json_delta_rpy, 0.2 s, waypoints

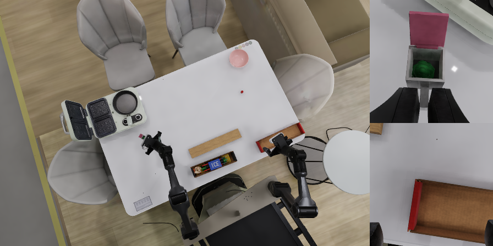R 254 -349 162, 37 7 -93, 17 -99 0, 75. L 587 308 100, 57 38 -72, 56 -83 1, 5. Camera 401 135 1497, 13 -5 -99, -42 -91 -1

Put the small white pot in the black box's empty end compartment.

{"right": {"rotation": {"roll": -0.1, "pitch": 0.0, "yaw": 0.0}, "grip": 0.91}, "left": {"position": {"x": -10.5, "y": -25.5, "z": 17.9}, "rotation": {"roll": -0.2, "pitch": -2.0, "yaw": -8.7}, "grip": 0.00}}
